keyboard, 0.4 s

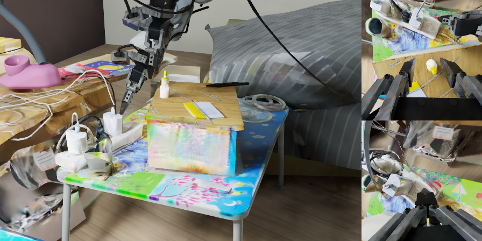R -144 396 1009, -39 82 -41, -2 44 90, 0. L -60 276 952, -16 99 1, 22 3 97, 45. Camera 457, 0 38 92, 100 -1 0

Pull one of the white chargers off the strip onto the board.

L> a51 f4 s5 i7 e13 j14
